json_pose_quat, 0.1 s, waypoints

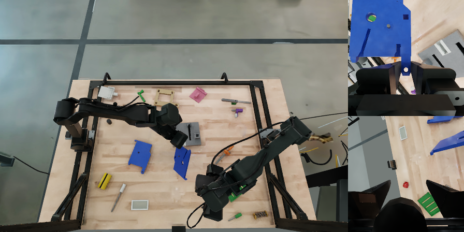R -250 -96 197, -19 35 -92, 95 -19 -27, 80. L -23 -6 160, -20 -62 -76, 60 53 -60, 14. Camera -302 28 1027, 42 -1 -91, 0 -100 1
{"right": {"position": [-0.250, -0.096, 0.197], "rotation": [0.200, -0.770, -0.605, -0.034], "gripper": 0.080}, "left": {"position": [-0.023, -0.006, 0.160], "rotation": [0.018, 0.336, 0.875, -0.348], "gripper": 0.014}}

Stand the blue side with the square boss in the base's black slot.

{"right": {"position": [-0.251, -0.096, 0.197], "rotation": [0.206, -0.766, -0.608, -0.031]}, "left": {"position": [0.000, 0.001, 0.180], "rotation": [0.103, 0.410, 0.831, -0.362], "gripper": 0.000}}
